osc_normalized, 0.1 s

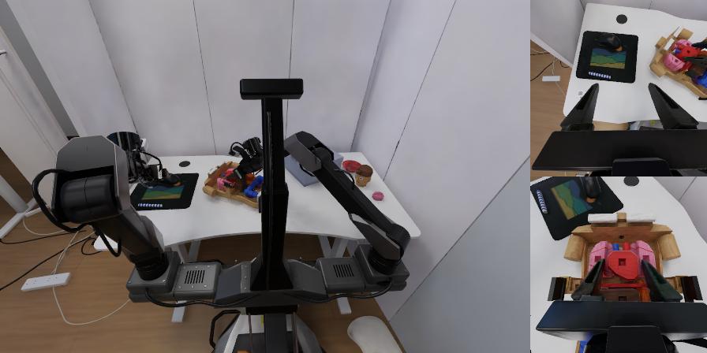R 429 143 86, 39 70 -60, 86 -50 -2, 62. L 235 381 224, 75 11 -66, 15 -99 1, 81. Camera -367 25 673, 79 -2 -61, -3 -100 0

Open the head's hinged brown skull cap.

[0.004, 0.002, 0.001, -0.002, -0.009, -0.005, -0.31, 0.000, 0.000, 0.000, 0.000, 0.000, 0.000, -0.79]
